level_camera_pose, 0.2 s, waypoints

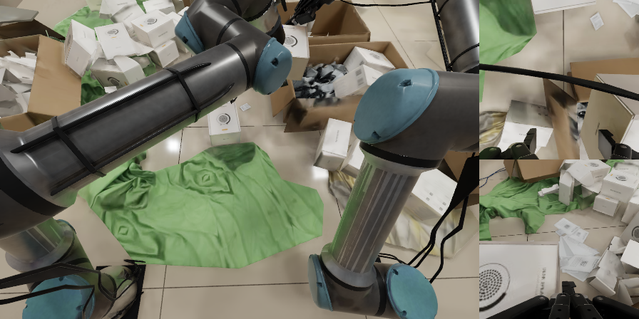R 169 394 702, -64 77 1, 6 3 100, 0. L 131 408 491, 46 87 15, 0 -18 98, 73. Camera 751, 1 89 46, 100 -1 0
R542598426436577501506503600000 L533602373546587515500482598073

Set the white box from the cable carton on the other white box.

R537602424436577500504504600000 L529604371546587517498482598074
